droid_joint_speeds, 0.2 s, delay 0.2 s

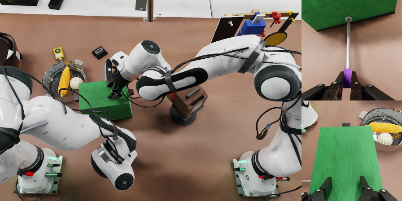R joints 24 37 45 -102 -9 156 -35, 302 190 215, -9 55 -83, 99 16 0, 57. L joints -69 18 -25 -144 48 126 -138, 72 182 35, 51 29 -81, 12 -96 -27, 16. Camera -151 -7 1105, 42 0 -91, 2 -100 1

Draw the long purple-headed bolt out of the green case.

[0.00, 0.00, 0.00, 0.00, 0.00, 0.00, 0.00, 0.37, -0.07, 0.00, -0.04, 0.00, 0.01, 0.01, -0.13, 1.00]
